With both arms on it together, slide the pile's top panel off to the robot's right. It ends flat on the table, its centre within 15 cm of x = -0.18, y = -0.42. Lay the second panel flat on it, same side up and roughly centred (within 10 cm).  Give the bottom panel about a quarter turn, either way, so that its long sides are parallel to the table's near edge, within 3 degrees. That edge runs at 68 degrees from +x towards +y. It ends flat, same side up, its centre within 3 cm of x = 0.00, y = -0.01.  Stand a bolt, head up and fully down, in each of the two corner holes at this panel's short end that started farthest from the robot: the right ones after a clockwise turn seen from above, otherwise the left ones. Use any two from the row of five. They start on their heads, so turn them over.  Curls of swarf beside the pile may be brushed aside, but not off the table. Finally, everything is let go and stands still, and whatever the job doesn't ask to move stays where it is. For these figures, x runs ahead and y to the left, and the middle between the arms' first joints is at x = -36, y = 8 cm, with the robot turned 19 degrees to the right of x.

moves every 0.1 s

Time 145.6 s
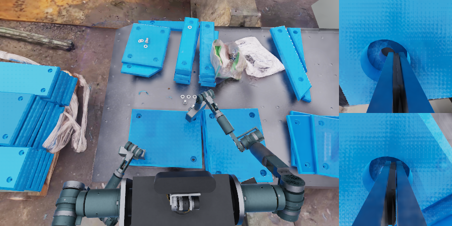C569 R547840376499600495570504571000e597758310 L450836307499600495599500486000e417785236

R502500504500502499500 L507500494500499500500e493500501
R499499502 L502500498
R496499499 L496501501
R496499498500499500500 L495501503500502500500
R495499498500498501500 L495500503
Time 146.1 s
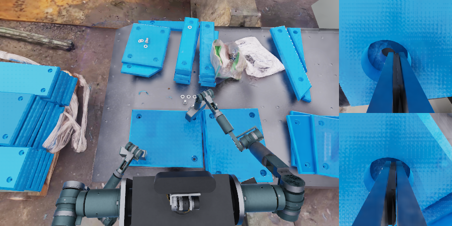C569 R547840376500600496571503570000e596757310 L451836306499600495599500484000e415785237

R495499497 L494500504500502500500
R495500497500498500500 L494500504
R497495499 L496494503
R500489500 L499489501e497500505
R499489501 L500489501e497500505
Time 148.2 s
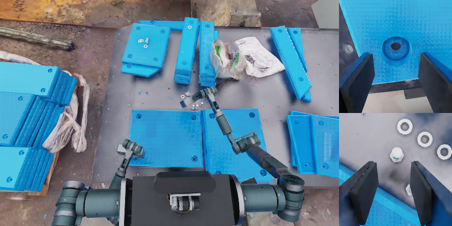C569 R536825403481593530586501550030e592760307 L449826308499600495598500482041e427784236

R498497513504505503500e496502497
hold
hold
hold
hold
R499506500 L503499503500503496500
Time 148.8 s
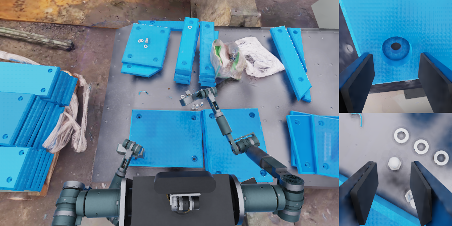C569 R535826404480593532588502548030e591760306 L449826308500600495598499481041e428784236

R498512501 L505498506500506492500
R498514502 L508498506499506490500
R499509502 L507499503499503493500e521494501
R499509502 L504498505501504495500
R498511502e503496505 L505497507501507492500
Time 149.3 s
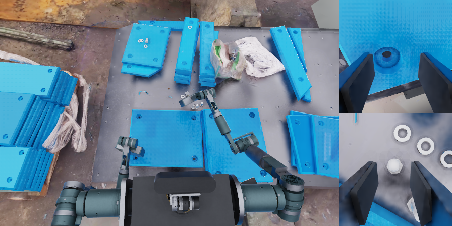C569 R534832405480593532588502548030e590759307 L452826311513599494594486470041e443780235

R497513501e503495506 L505496508501507491500
R499508502 L502497506501504495500
R499508503 L504496506502505493500
R498511504 L507494508502507489500
R498508502 L504495507502505493500
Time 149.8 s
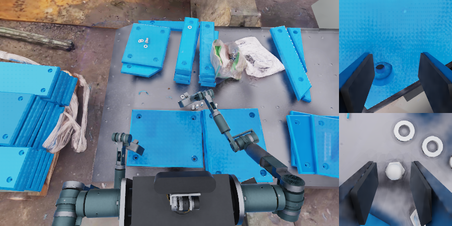C569 R533837407481593532588502548030e589757310 L455824315527596493587473460041e442781240

R498507502 L504495507503505493500
R498510504 L507494509503507490500
R498507503 L504495507502505493500
R499501501500500500494 L504494507503504493500
R500500500500499500494e505498503 L506492509504506491500
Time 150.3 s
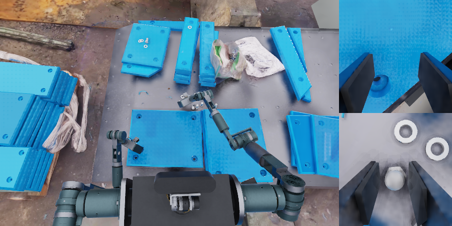C569 R532840408480593532588502548025e588754311 L458821318540591494577462449041e442781243

R500501500500499500488e506498503 L505492509504506491500
R501500501500500500488 L506492509504506491500
R500500500500500500491 L506492510505506490500
R500500500500500500492 L505492509504506491500e471507506
R500500500500500500495 L505492509504506491500e464509507
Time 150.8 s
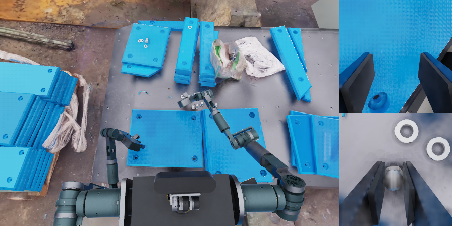C569 R532840408480593532588502548015e589754312 L462816323556583496563454437041e436782247

R500500500500500500495 L504493509505507491500
R500499500500500500504 L505493509504506492500
R500500500 L506492509504506491500e473504509
L506492509504507490500e465504509
L502494507503507492500
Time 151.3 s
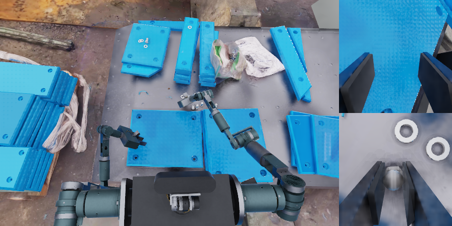C569 R532840408480593532588502548015e589754312 L466812327569572494545450426041e423784251

R500494500e507499503 L504492509505505492500
R500488501e509500503 L505491510506504491500e480501505
R502487502 L505491508505504492500e476501504
R501488501 L504492507505504493500
R500487501 L506491508506504491500
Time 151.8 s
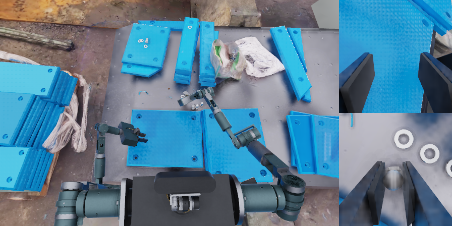C569 R532834408480593532588502548015e592754313 L469807332579561495531452418041e416784254

R500488501 L505492508505504492500
R500488501 L505491508505504492500e486499507
R500487501 L506490509506504491500e484499507
R500488501 L504493507505504492500
R500492501 L504491507506503493500
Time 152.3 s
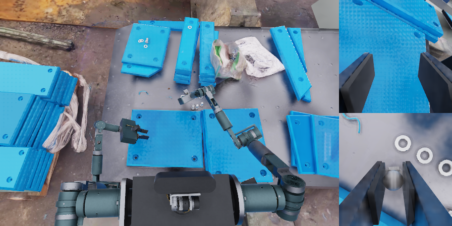C569 R532828408480593532588502548015e593754313 L472802336588548494517458411041e412784257

R500495500 L505490508507501492500
R500496500 L506489508506501492500
R500497500e506498503 L504492506504501494500e492499503
R500497500e506498503 L504492507505501494500e491499503
R502496501 L504492507506502493500
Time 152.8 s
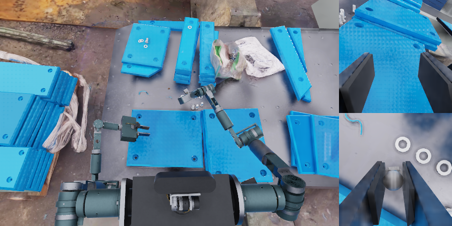C569 R532826408480593532588502548015e595753314 L474797340593536497510466407041e411783258

R501496501 L505489507507501492500
R500497501 L503492506505501494500
R499496501 L504492506504501494500
R500496500 L505491507505501493500e495499505
R500496500 L505491507506501493500e494499505
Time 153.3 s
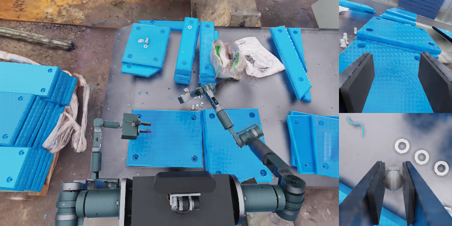C569 R532824408480593532588502548015e595753314 L477792344597524499505475403041e411783260

R500497500 L503493506505501495500
R500497500 L504492505504501495500
R500498500 L504493505504501494500
R500498501 L503494505504501495500
R500498500 L502495505504501496500e495499504
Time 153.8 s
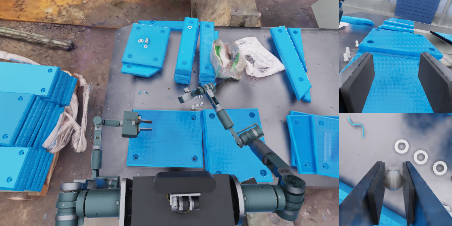C569 R533823409480593532588502548015e595753314 L479788346599514498501483401041e411782263

R500498500 L503494504503501496500e493499504
R500498500 L502496503503500497500
L502497502502500497500
R500499500e505498503 L501497502502501497500
R500499500e505497503 L501497503502501498500
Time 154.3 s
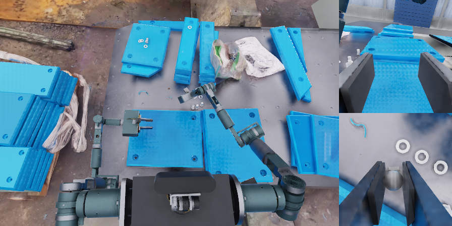C569 R532823408480593532588502548015e596753315 L480786348600509498499488401041e410782265

R501498501 L502497503502500498500
L502497502502500498500
L501497502501500498500e494499502
R500499500 L501497502501500498500e492499503
L501499501501501499500
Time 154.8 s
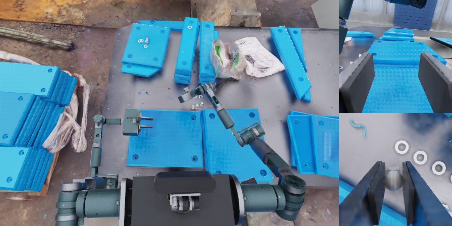C569 R532822408480593532588502548015e596752315 L480785349600505498499491400041e409782266

R500499501 L501498501501501499500
L501498502502500498500
R500499500 L501498501
L501498501501500499500
R500499500 L501498501
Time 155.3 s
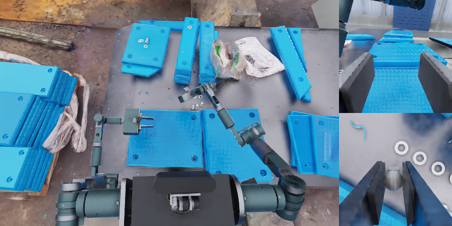C569 R532822409480593532588502548015e597752315 L481784350600503497498494400041e409782267

L501498502501501498500
L501498502
L501498502501500499500e495499502
R500499500 L501498501501500499500e494500501
L500500500501500499500
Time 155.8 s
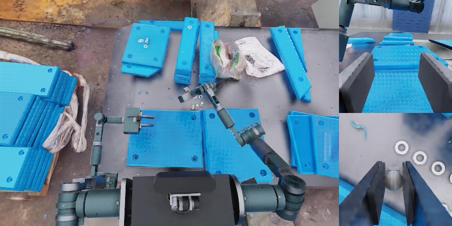C569 R532821409480593532588502548015e597752315 L482783350600500497497496400041e409781268

hold
hold
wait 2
R494502495500500502500e500504497
R476506482497500508500e498512489
R454510463494499517500e495522479
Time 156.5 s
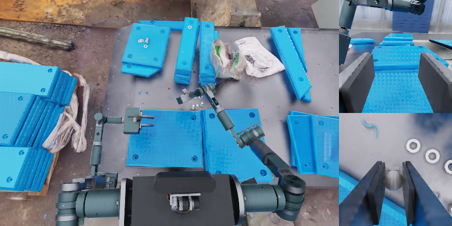C569 R525822403472591529587511548015e596756311 L482783350600500497497496400041e409781268

R437508447492499524500e493531467
R429502436490500530500e491536456
R427489430488502534500e489538446
R435476431487506537500e488536437
R449463437487509539500e487533430
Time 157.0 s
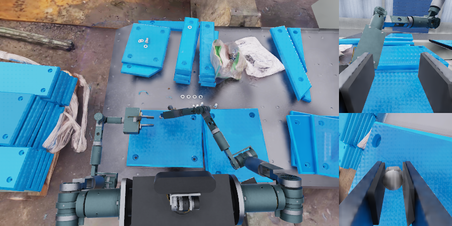C569 R490814369424563515564568536015e592773286 L482783350600500497497496400041e409781268

R468455446487511538500e487526426
R487450459487514536500e487518426
R505452470488516532500e488511428
R520457478489517528500e489505432
R528464485490516524500e491499440
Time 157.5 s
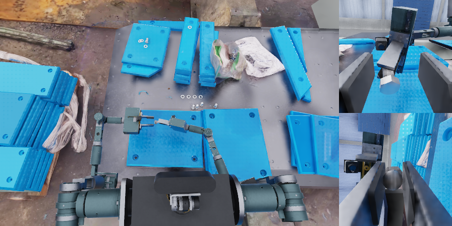C569 R490788353406514531516599505015e586780250 L482783350600500497497496400041e409781268

R530473490492514519500e492496451
R526482493495511513500e494495464
R516491495497506507500e497496478
R506497498499502503500e499498492
hold
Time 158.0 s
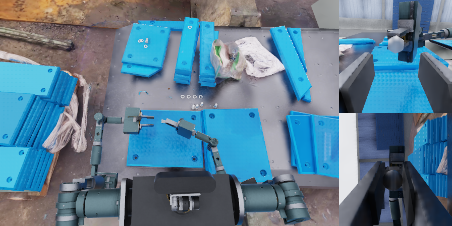C569 R499781351410501543499600497015e585779236 L482783350600500497497496400041e409781268

hold
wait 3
L506499500501500500500
L512499499502500500500
Re519506504 L514498499503500500500
Re524507505 L514498499
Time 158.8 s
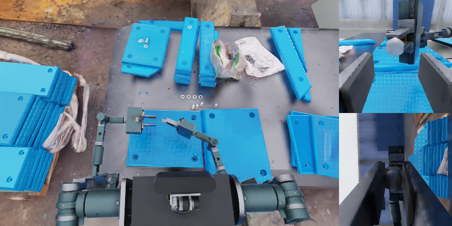C569 R500781351410500544499600497015e588780237 L486782351600501497497499400041e410781268

R500501498 L515498498502501499500
L515499498503501499500
L514499499e497500500
Re513503504 L509499499e493500500
Re516504505 L506500499
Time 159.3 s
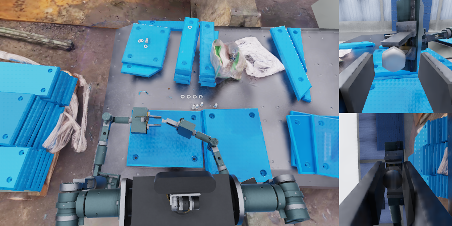C569 R500781351410500543499600497015e593781238 L493781350600500496496502400041e412781268

L508500500
L509500499
L510500499
L506500500501500500494e495500500
Re506501502 L502500500501500500494e493500500
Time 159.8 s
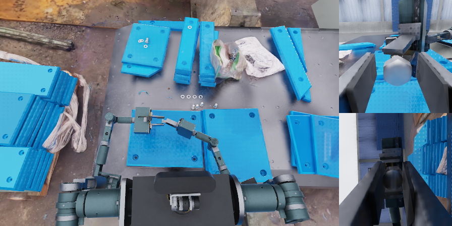C569 R500781351410500543499600497015e595782239 L497781350600499496496503400036e412781268

Re506501502 L499501499500500501488
L500500500500500500488
L500500500500500500488
L500500500500500500488
L500500500500500500488
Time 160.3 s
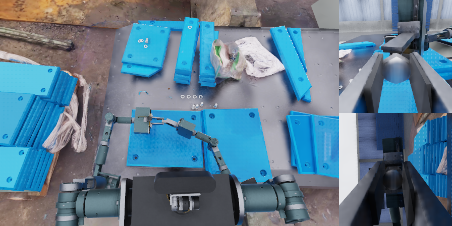C569 R500781351410501543499600497015e596782239 L496781350600500496496503400022e411781268

L500500500500500500494
L500500500500500500494
R500500500500500499516 L500500500500500500494
R499500500500500499516 L500500500500500500504
R499500500500500500506
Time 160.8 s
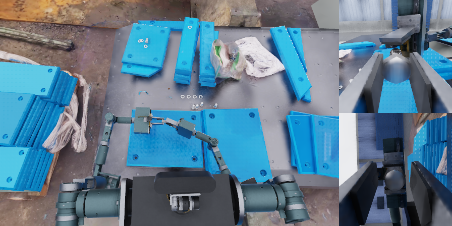C569 R500781351410501543500600497030e596782239 L496781350600500496496503400022e411781268

hold
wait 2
R504499500 L496499500
R507498499 L493498501
R507498499 L493498501
R507499500 L493498501
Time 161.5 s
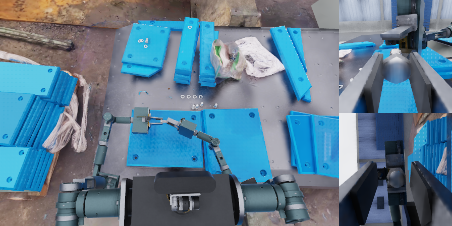C569 R502780351410501543500600497030e598782239 L494781350600500496496503400022e410781268

R506499500 L494498500
R505494500 L495494500
R505489500 L495489501
R506487500 L495487501
R505489500 L496489501
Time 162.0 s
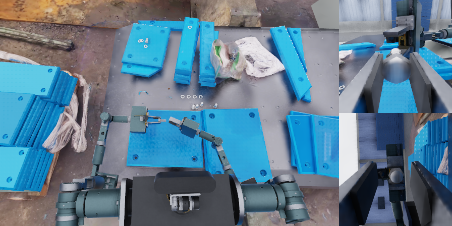C569 R505776351410501543499600497030e600783239 L491777350600500496496503400022e408781268

R502495500 L498495500e494499500
Le495500500
hold
hold
hold
L498503502499500502500e500499502
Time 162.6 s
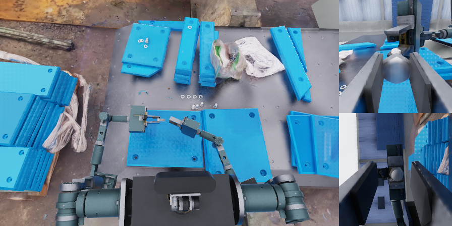C569 R505775351410501543499600497030e600783239 L490776350600501497497502400022e407781269

L493514507495500508500e500498508
L486526515490500515500e500495516
L477533521486499521500e501492523
L468535526484497524500e501490526
L462534528482494526500e501489527
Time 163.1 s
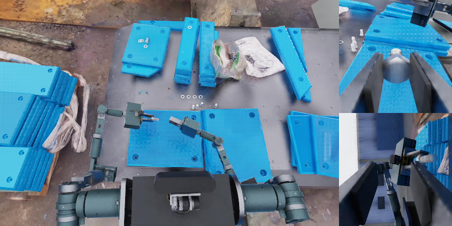C569 R505775351410501543499600497030e600783239 L478793359594534494503477403022e407778278

L458530527482491525500e501488526
L459522524484490521500e501489523
L466515519487491517500e500491518
L480507512492494510500e500494512
L492502505497498504500e500498505
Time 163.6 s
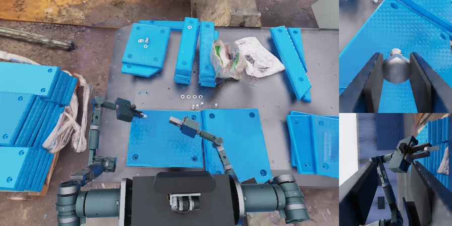C569 R505775351410501543499600497030e600783239 L462802368580560495526459413022e407773288

hold
hold
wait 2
L501503500499500502500e501500500
L503511499495499507500e503498505
L504520500491498514500e505495510
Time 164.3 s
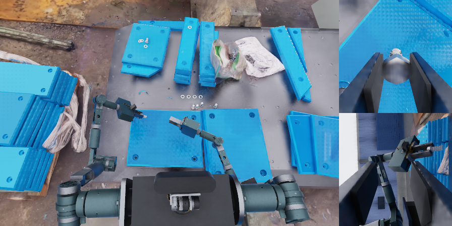C569 R505775351410501543499600497030e600783239 L462806368575566493531456416022e408772290

L503526501489496521500e507492516
L499527504489494527500e509489519
L494525507491493530500e511487522
L489520511495491532500e512486522
L485513516499489532500e511485521
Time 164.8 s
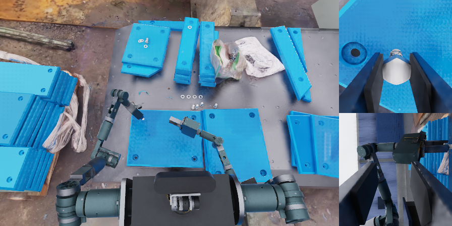C569 R505775351410501543499600497030e600783239 L457819371533594487564468431022e412766300

L484505519502489529500e511485519
L484499520505490525500e510487516
L488495517506492519500e507490512
L493496510504496511500e504494507
L497498504501499504500e502497503
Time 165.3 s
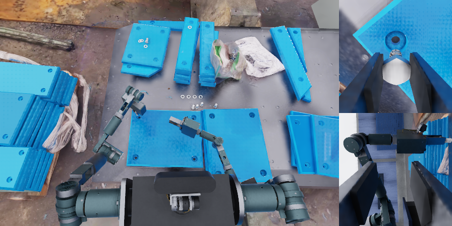C569 R505775351410501543499600497030e600783239 L451819379500600495580497440022e416761306

hold
hold
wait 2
L501504500
L501508500
L501509500
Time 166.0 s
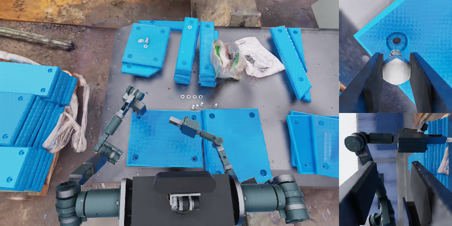C569 R505775351410501543499600497030e600783239 L451820379499600495580498440022e416761307

L501508500
L501507500e492499502
L500506500e491498503
L498505500
L500505500
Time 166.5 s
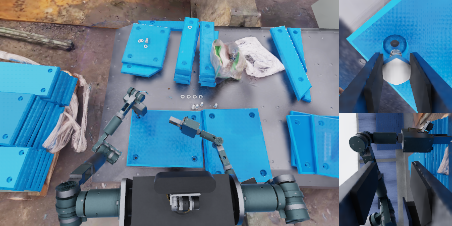C569 R505775351410501543499600497030e600783239 L452824379500600495580497440022e415761307

L500505500
L500504500
L501504500
L501503500e493498502
L500503500e492498503
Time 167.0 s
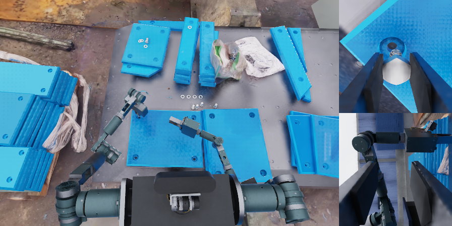C569 R505775351410501543499600497030e600783239 L453826379500600495580497440022e414760307

L498503501
L500503500
L500502500
L500502500
L500502500
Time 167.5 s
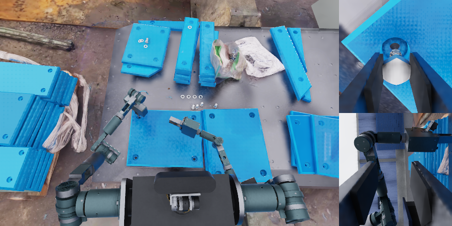C569 R505775351410501543499600497030e600783239 L452827379500600495580497440022e413760308

L500502500
L500503500
L500503500e494498502
L500502500e493498502
L499502500
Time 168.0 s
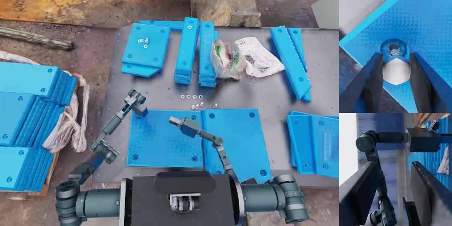C569 R505775351410501543499600497030e600783239 L452828379500600495580497440022e412759308

hold
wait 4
L499504500
L498507500
L498507500
L499506500
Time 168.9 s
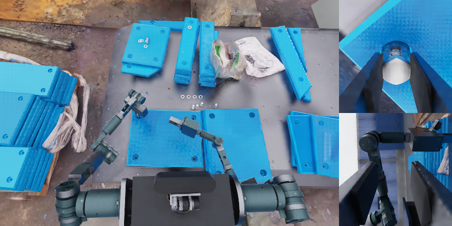C569 R505775351410501543499600497030e600783239 L452831379500600495580497440022e412760308

L499504500
L499504499
L500504499
L500504500
L500504500
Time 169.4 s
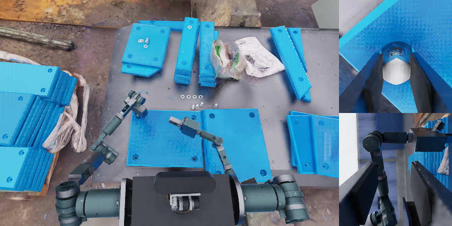C569 R505775351410501543499600497030e600783239 L451833379500600495580497440022e412760308

L500504500
L500504500e495499501
L500503500e495498502
L498502500
L499502500
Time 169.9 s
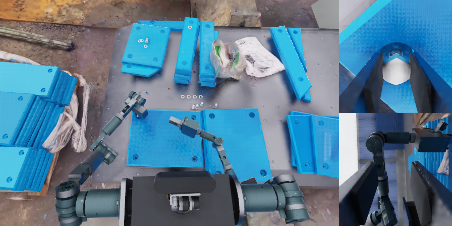C569 R505775351410501543499600497030e600783239 L452835379500600495580497440022e411760308

L500503500
L500503500
L500502500
L500502500
L500502500
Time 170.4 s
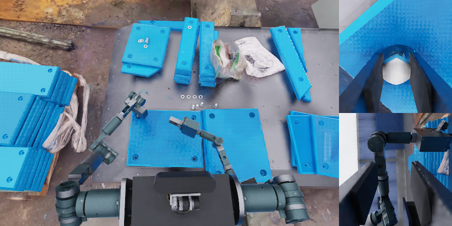C569 R505775351410501543499600497030e600783239 L451836379500600495580497440022e411760308

L500502500
L500502500
L499503499
L500502499
hold
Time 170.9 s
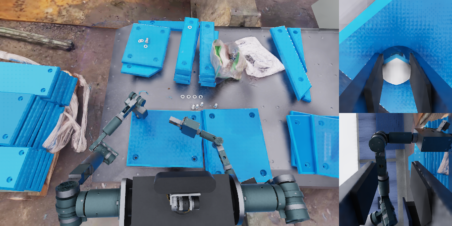C569 R505775351410501543499600497030e600783239 L451837379500600495580497440022e411760308

hold
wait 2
L500501501
hold
L500501500500500500519
L500501500500500500519
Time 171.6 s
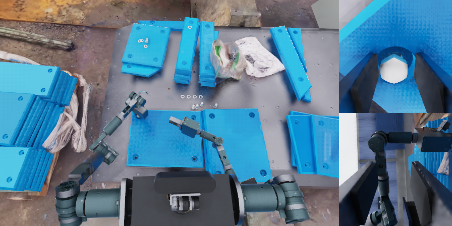C569 R505775351410501543499600497030e600783239 L452837379500600495580497440037e412760308

L500500500500500500508
L500500500
hold
hold
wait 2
L500494500
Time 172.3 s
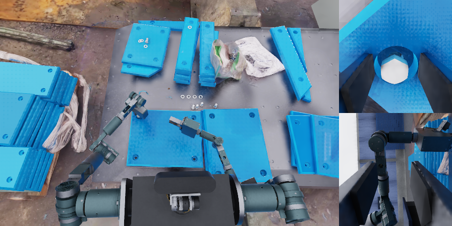C569 R505775351410501543499600497030e600783239 L452837379500600495580497440041e412759308

L500488500
L500486501
L500488501
L500488501
L500487501
